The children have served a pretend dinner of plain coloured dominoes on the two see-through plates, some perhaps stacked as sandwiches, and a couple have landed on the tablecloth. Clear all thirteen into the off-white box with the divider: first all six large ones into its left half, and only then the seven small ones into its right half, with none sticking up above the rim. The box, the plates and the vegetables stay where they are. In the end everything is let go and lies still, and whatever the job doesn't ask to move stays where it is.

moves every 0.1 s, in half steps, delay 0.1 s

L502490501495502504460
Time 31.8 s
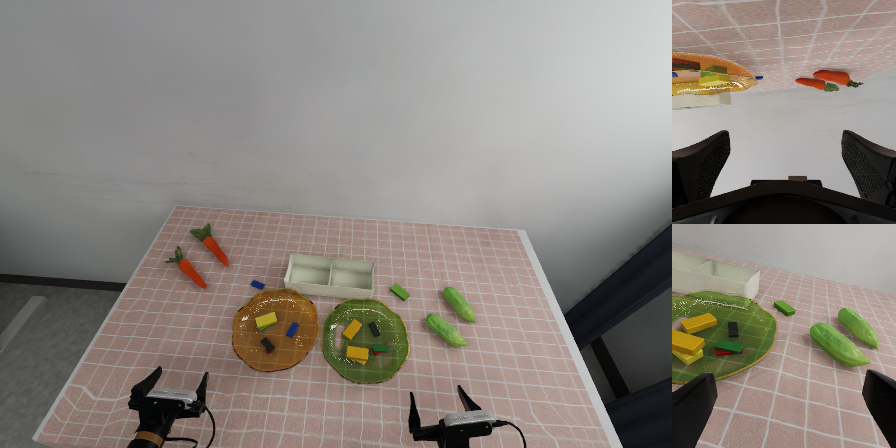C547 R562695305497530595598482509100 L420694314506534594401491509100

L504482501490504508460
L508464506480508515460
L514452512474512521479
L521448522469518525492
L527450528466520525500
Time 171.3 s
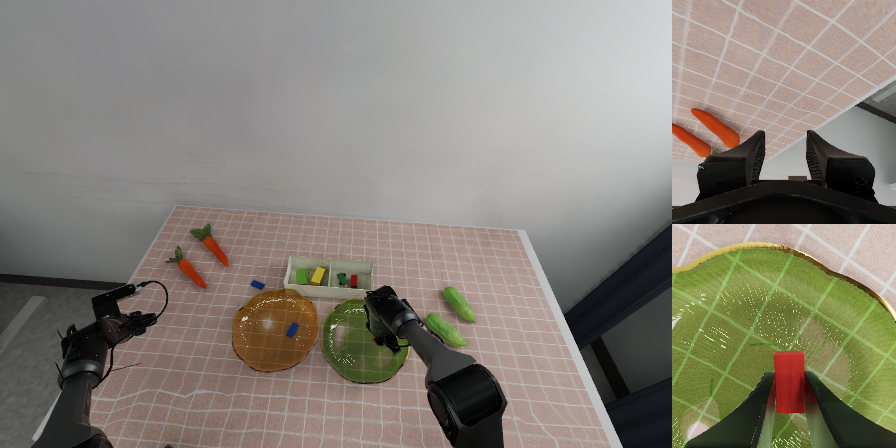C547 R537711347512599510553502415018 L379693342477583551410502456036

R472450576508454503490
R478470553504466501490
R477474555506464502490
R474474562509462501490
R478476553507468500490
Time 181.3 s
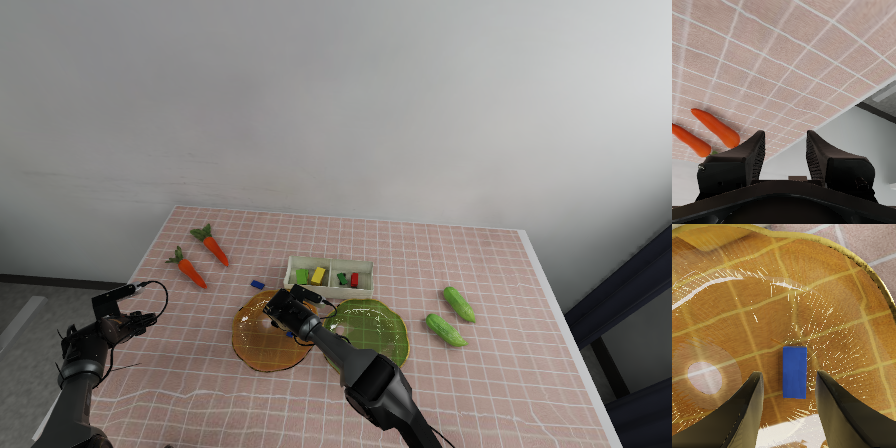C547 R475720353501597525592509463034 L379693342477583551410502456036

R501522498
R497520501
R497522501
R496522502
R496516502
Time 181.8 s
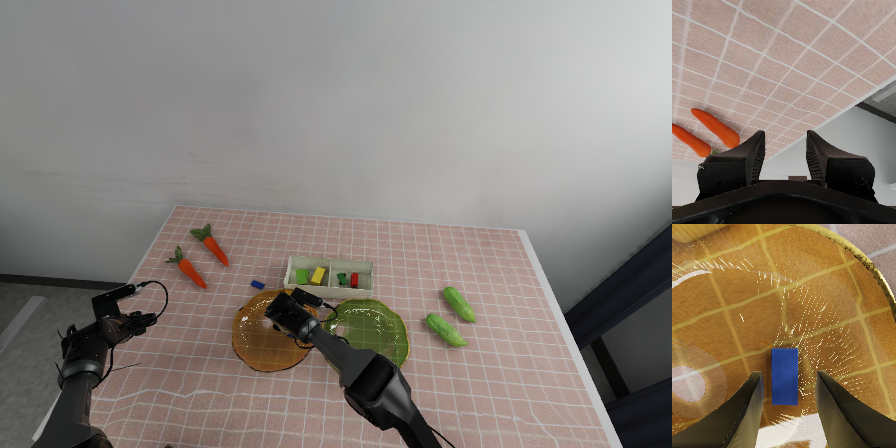C547 R476723353503597524592507462034 L379693342477583551410502456036

R496510502
R496506502
R496506502
R496506502
R496506502
R497504501502498501478
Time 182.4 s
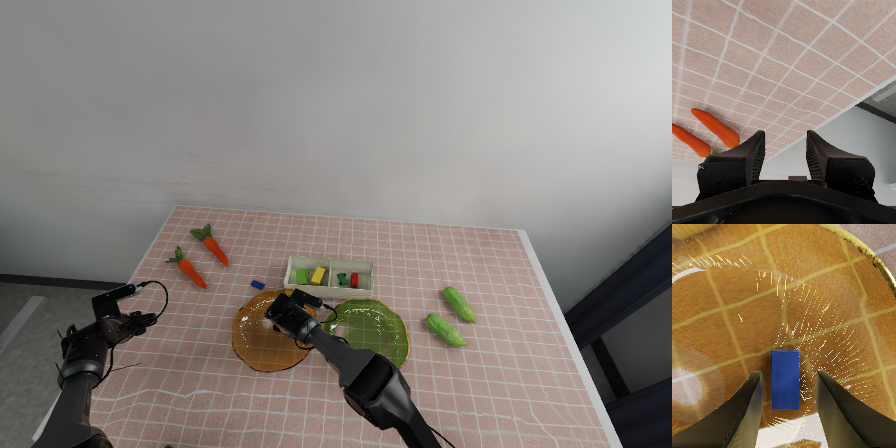C547 R476724353502597524592507462034 L379693342477583551410502456036

R500504500500500500478
R500502500500500500488
R500500500500500500494
R500500500500500500494
R500500500500500500494
R500500500500500500504
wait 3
R500482500502500501490
R501464498503498502490
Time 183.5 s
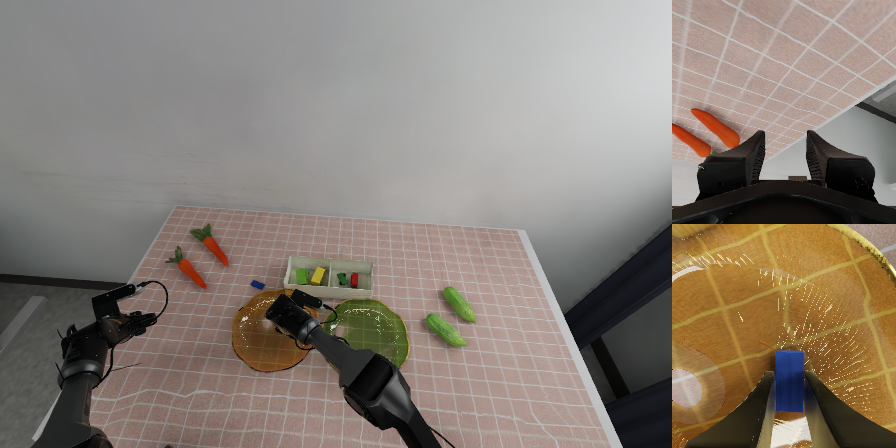C547 R476724353502597525592508463018 L379693342477583551410502456036

R504436501507492505490
R505408503510488507490
R520402521508482506490
R536408536508480503490
R550430551507478500490
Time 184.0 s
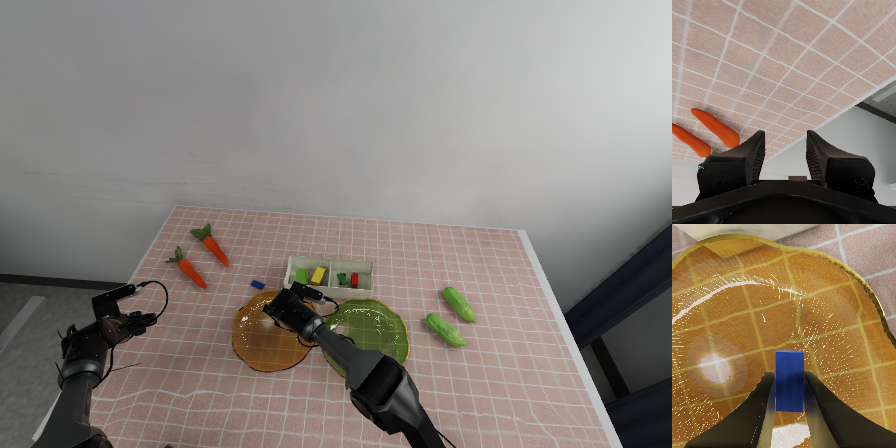C547 R477711356496595530596512473018 L379693342477583551410502456036

R560446561506480499490
R561454563504480501490
R560462565504478501490
R557466566506476502490
R557470566508476503490
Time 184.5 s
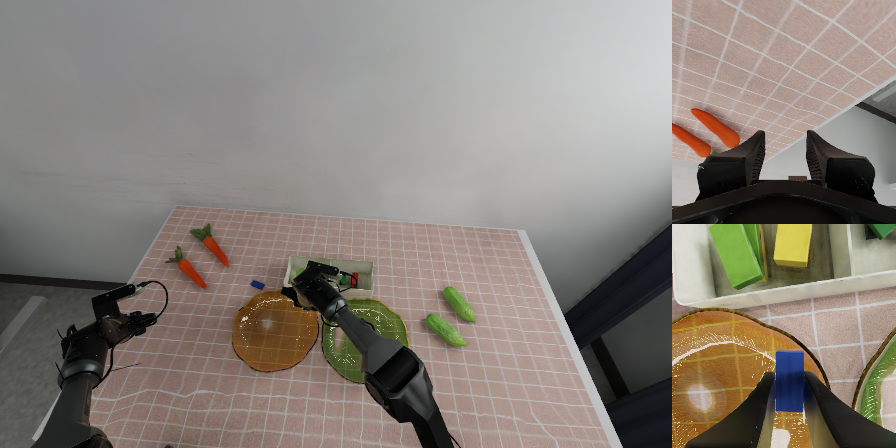C547 R489707368494595530598511486018 L379693342477583551410502456036

R555472569509476501490
R552474572511476502490
R551476571511476502490
R554484571511478502490
R554488571511478502490
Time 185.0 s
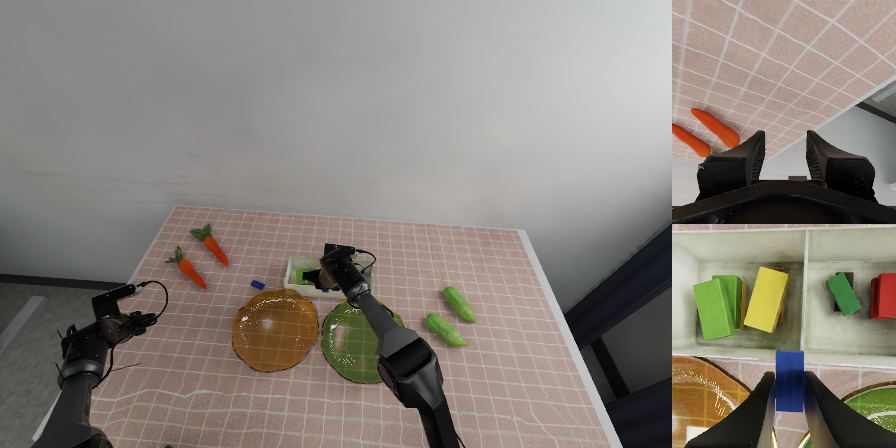C547 R501704381489594533599511502018 L379693342477583551410502456036

R554488571512478503490
R551498571511480502490
R547508566512480501490
R532508549509486501490
R517520528504488501490
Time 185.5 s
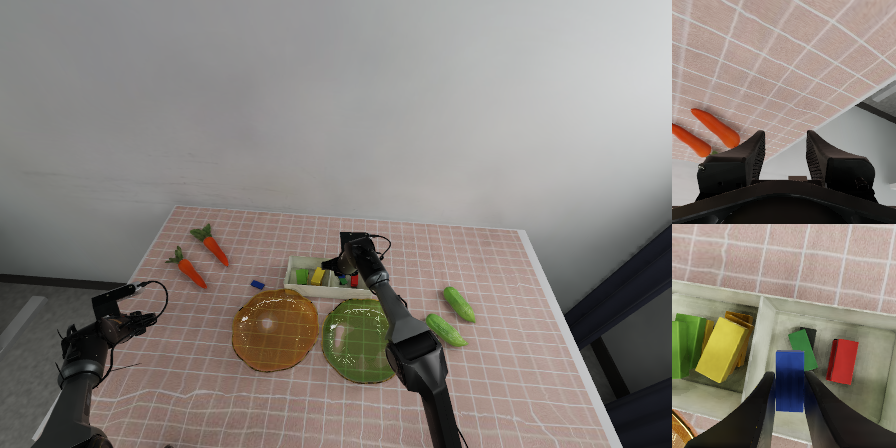C547 R513707394486592536598509516018 L379693342477583551410502456036

R505524518503490502490
R500526514503492502490
R501522513501494503490
R503522509
R503518507499498502490
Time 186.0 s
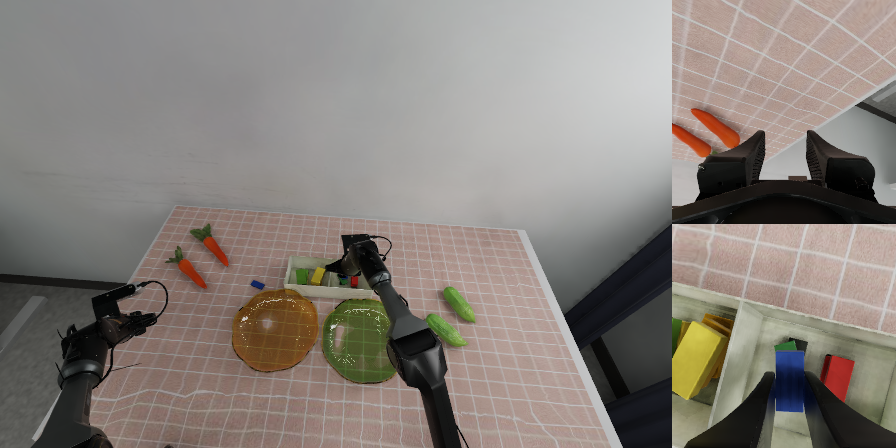C547 R513715396484593534597509521018 L379693342477583551410502456036

R501510506499500502490
R501510506
R501510506496500502490
R500508507
R501504506
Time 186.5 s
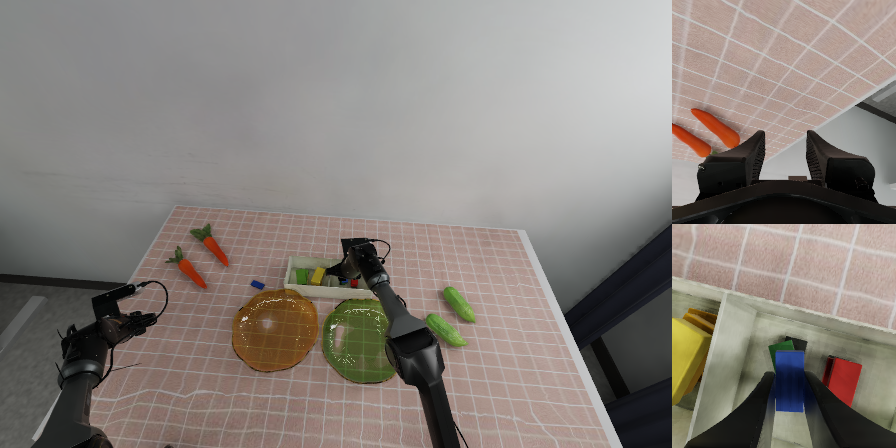C547 R513719396485593532597509521018 L379693342477583551410502456036

R502498504499500502505
R501492503
R502488504
R502488501
R502488501
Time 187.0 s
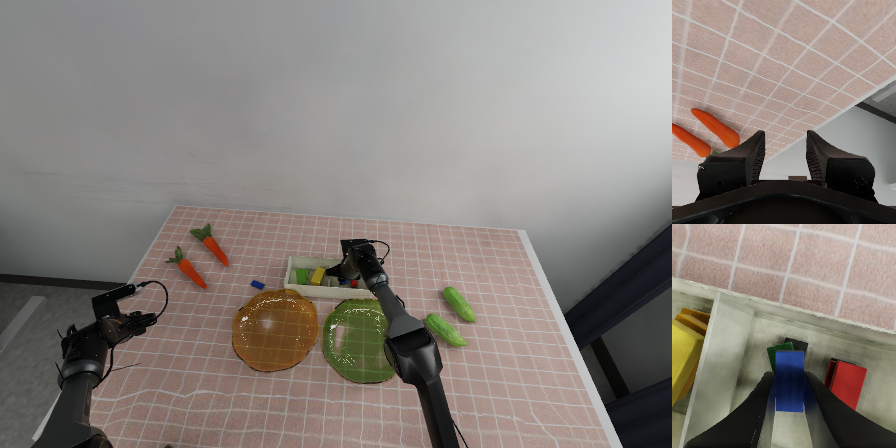C547 R513720396485594532598509520018 L379693342477583551410502456036

R502488501
R502490501
R501490503501500503514
R501492503502500501508
R499494502
hold
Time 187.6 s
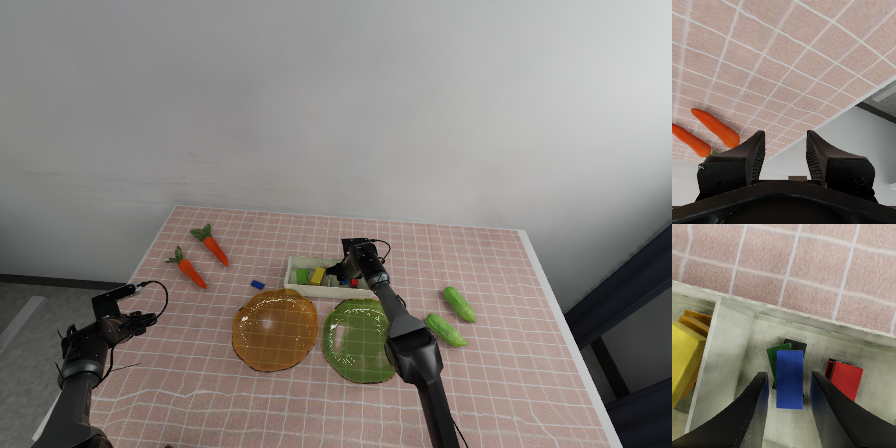C547 R513719397484594532597510520027 L379693342477583551410502456036

hold
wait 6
R500480500503500502500
R500462500508500503500
R508440491509502501500
R516426484509504501500
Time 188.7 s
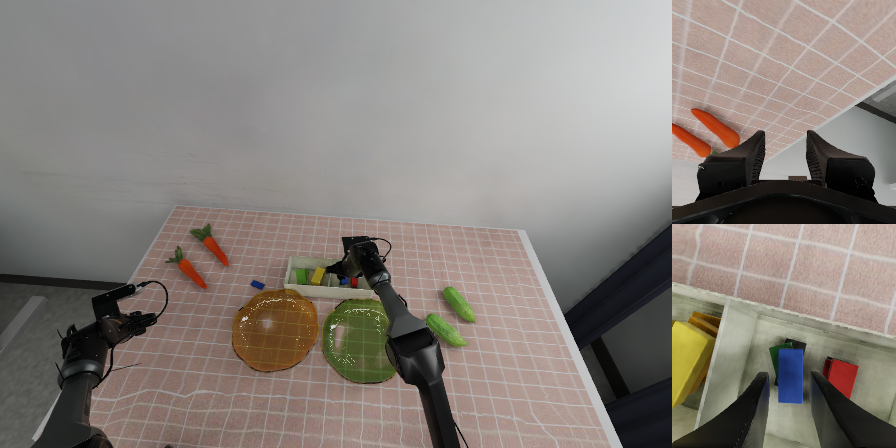C547 R514713396483593534597510520026 L379693342477583551410502456036

R513446487506504502500
R529462476504508498500 L510504507
R546474461502510494500 L519508515500498500500
R557480456502512494500 L524510519
R563482454505514493500 L532516527498492496500
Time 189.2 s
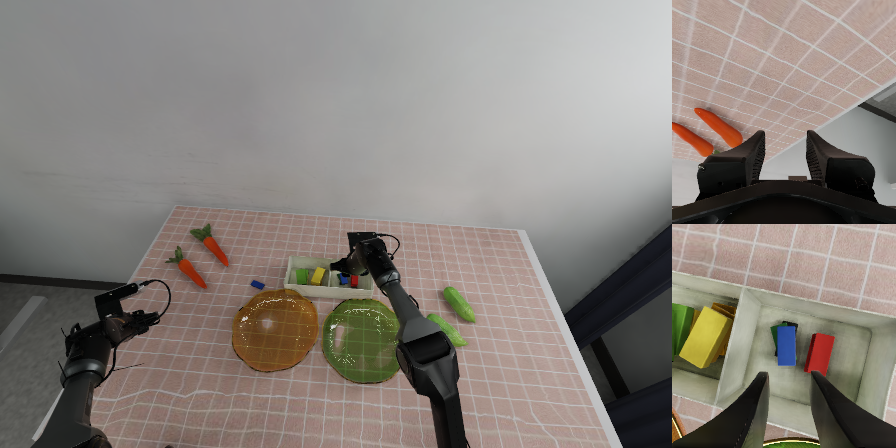C547 R518703389486592536598509517026 L381693343476582552410502456036

R567486451507514493500 L541524535496488492500
R571494446507514493500 L548526543497486491500
R550498466506510495500 L532514534498490492500
R550500466508512496500 L537516535498488492500
R555502458508512496500 L547520542495486489500
